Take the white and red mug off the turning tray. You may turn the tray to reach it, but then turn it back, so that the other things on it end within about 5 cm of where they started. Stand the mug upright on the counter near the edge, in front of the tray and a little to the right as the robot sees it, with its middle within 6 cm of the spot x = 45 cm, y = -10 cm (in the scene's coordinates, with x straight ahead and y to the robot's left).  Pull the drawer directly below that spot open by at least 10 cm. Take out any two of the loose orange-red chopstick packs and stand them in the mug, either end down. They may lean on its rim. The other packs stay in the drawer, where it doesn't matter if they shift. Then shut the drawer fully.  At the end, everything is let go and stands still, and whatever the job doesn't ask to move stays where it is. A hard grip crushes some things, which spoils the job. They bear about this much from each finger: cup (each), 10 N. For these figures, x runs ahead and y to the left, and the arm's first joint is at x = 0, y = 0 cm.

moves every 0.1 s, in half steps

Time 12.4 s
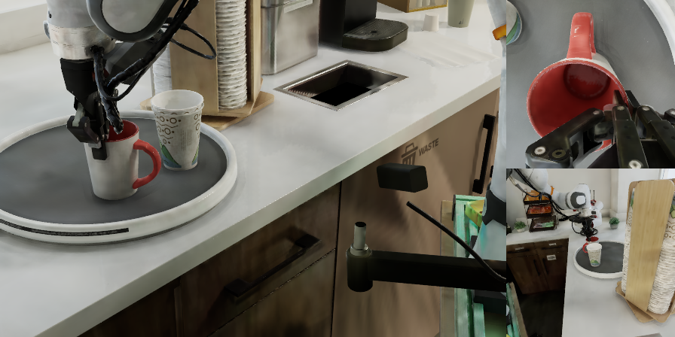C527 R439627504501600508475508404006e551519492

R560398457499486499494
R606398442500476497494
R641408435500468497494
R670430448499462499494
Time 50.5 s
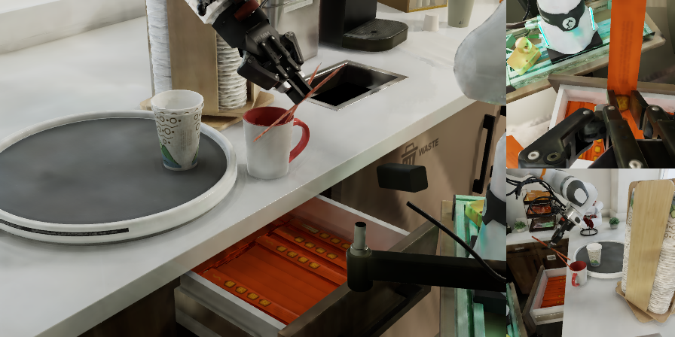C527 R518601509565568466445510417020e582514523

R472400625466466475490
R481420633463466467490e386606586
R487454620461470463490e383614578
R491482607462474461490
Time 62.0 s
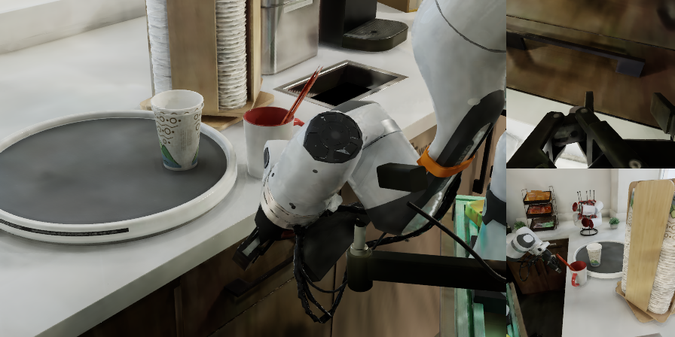C527 R500663490475581553436527428060e585526431

R520510510497508497500
R509506505
R501504501
hold
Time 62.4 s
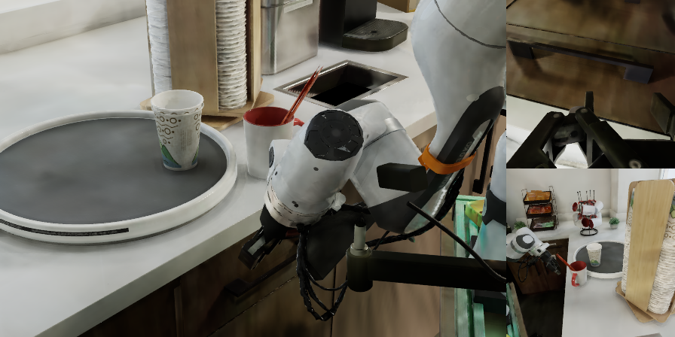C527 R502664491477582552434526430060e584525432

hold
R497502497
R497502497
R497502497
R496500499
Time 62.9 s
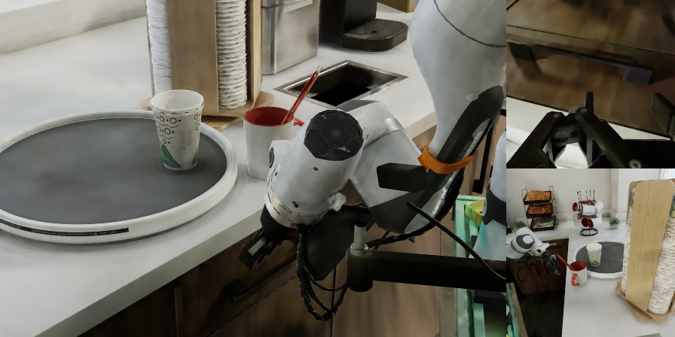C527 R502664491477582552434526430060e584525432

R496500499
R494498500
hold
hold
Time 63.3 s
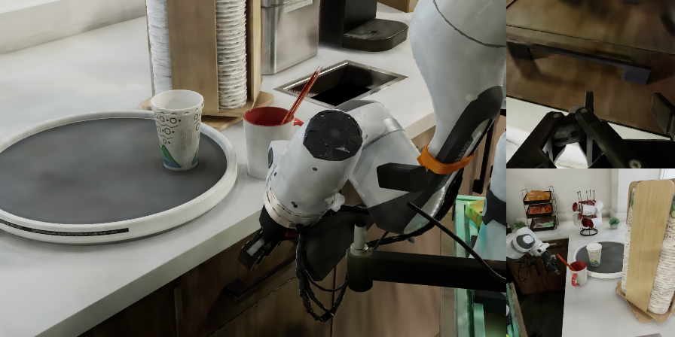C527 R502664491477582552434526429060e584525432

hold
hold
hold
hold
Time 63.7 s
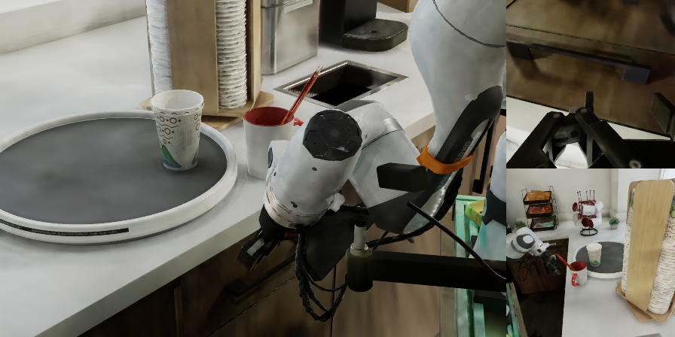C527 R502664491477582552434526429060e584525432

hold
hold
hold
hold
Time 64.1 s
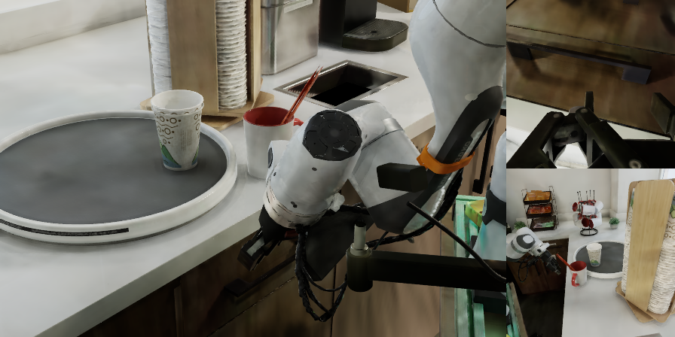C527 R502664491477582552434526429060e584525432

hold
hold
hold
hold
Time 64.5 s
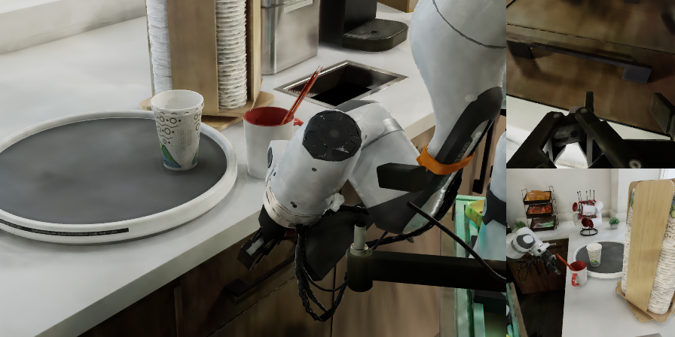C527 R501664491477582552434526430060e584525432

done
